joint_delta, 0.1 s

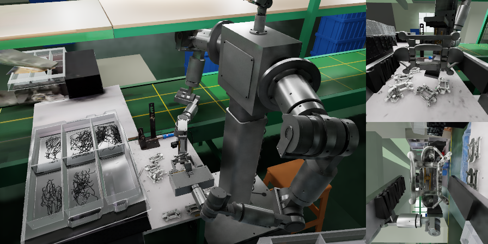R joints 102 -83 -126 -83 86 19 12, 297 82 171, 34 94 0, 0 0 -100, 58. L joints 85 89 -84 -99 -78 71 71, 306 97 160, -2 -100 -1, -100 2 1, 80. Camera 608 947 985, -28 -78 -56, -94 34 0

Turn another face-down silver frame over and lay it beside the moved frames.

R492504512483478511520501 L500495497491497504491488
